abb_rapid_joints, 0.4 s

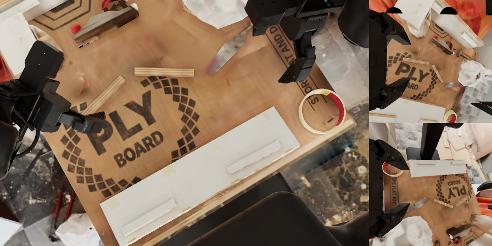R joints -20 -77 21 -133 -19 59 81, 322 -267 120, -15 34 -93, 97 -13 -21, 108. L joints -68 45 -62 -110 53 82 -29, 449 92 93, 9 -37 -93, -91 -42 8, 108. Camera 169 19 1006, 15 -9 -99, -51 -86 0
T_ROB_R: MoveAbsJ [-19.5,-76.8,20.8,-133.2,-18.8,58.6,80.6], vmax, fine, tool0;
T_ROB_R: g_MoveTo 107.8;
T_ROB_L: MoveAbsJ [-68.1,44.6,-61.9,-109.8,52.6,81.7,-29.0], vmax, fine, tool0;
T_ROB_L: g_MoveTo 107.8;

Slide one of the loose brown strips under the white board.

T_ROB_R: MoveAbsJ [-19.0,-76.8,21.5,-132.5,-18.6,55.3,82.7], vmax, fine, tool0;
T_ROB_L: MoveAbsJ [-75.3,42.2,-70.6,-108.3,52.0,81.1,-31.1], vmax, fine, tool0;
